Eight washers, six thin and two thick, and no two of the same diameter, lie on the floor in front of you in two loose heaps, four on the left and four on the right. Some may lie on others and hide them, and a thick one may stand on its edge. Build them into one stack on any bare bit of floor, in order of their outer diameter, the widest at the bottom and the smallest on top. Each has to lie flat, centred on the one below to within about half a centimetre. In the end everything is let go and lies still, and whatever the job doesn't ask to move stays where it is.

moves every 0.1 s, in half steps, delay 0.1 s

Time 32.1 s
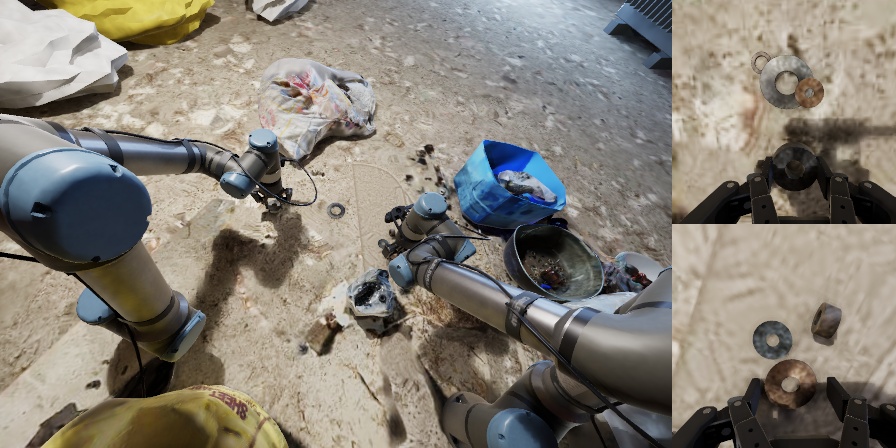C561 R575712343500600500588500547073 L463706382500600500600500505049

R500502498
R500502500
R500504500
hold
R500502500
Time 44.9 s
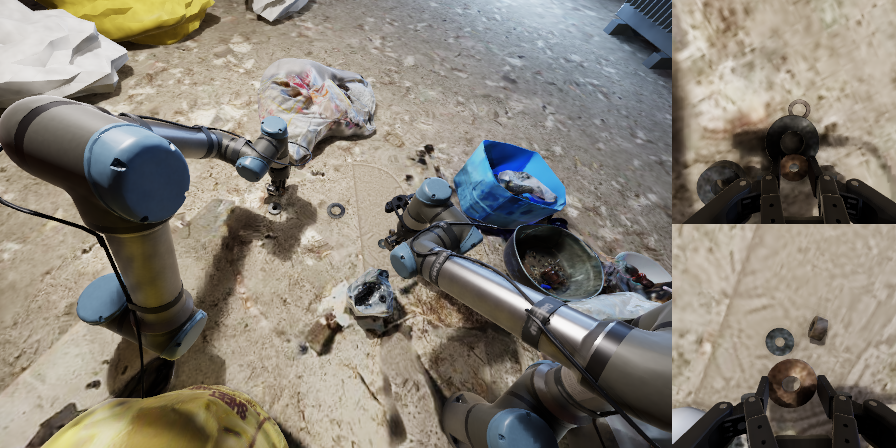C561 R572700345500600500588500547055 L466710403496600503540499592032

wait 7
L498490500
L498478500
L493456496
L487444495
L487458495
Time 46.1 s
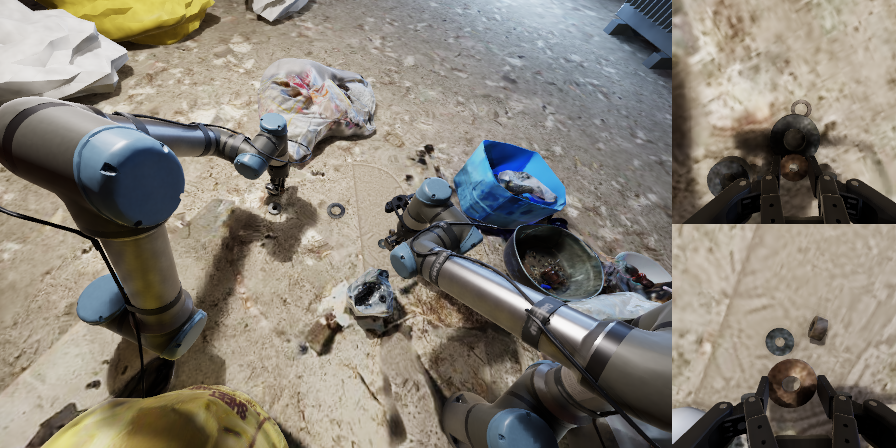C561 R572700345500600500588500547055 L465704401495600502540500592032

L494482501
hold
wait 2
L475502491500504498490
L424512464497514495490
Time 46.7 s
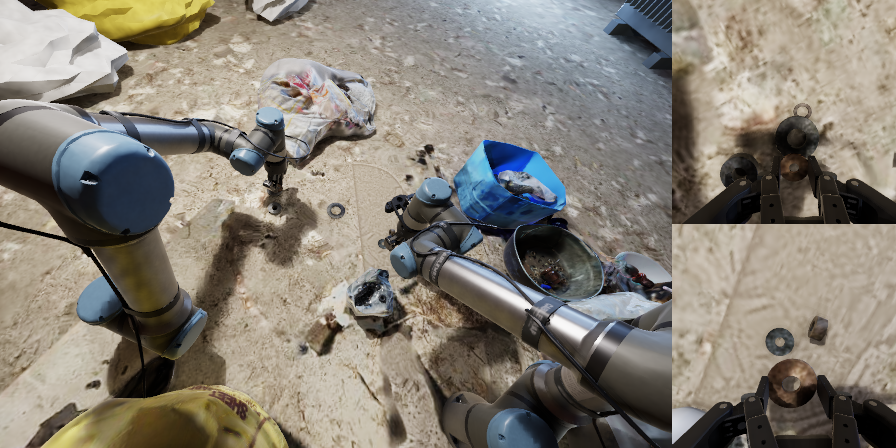C561 R572700345500600500588500547055 L464702401496600503540499592032

L383520433493522493490
L395518434493520493490
L446508463497510495490
L486502491
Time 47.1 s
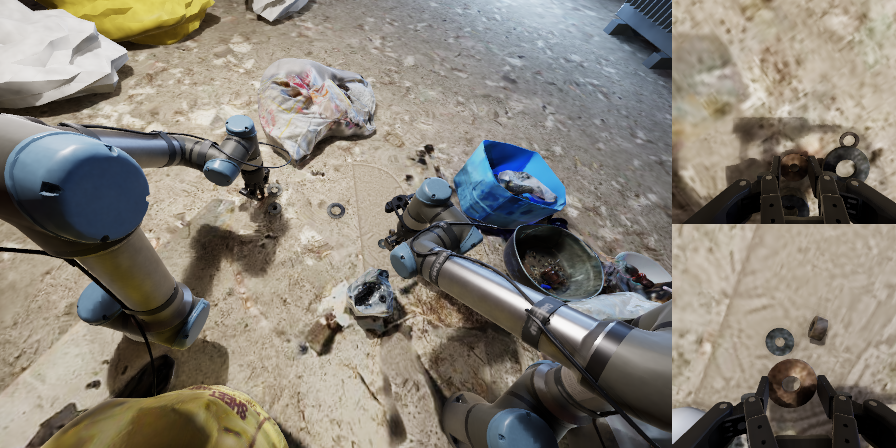C561 R572700345500600500588500547055 L446705391500600499550501586032

hold
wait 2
L498512502
L495522503
L493528503
